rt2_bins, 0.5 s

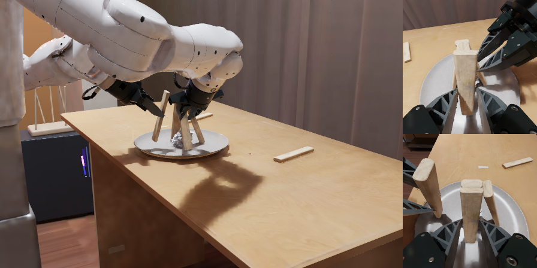R 442 -53 91, 0 69 -73, 100 0 1, 24. L 379 -19 102, 76 -4 -65, -12 -99 -8, 24. Camera -84 -1067 370, 47 84 -27, 87 -49 -1

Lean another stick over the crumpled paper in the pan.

0 128 128 128 128 128 128 255 135 124 120 112 133 149 255
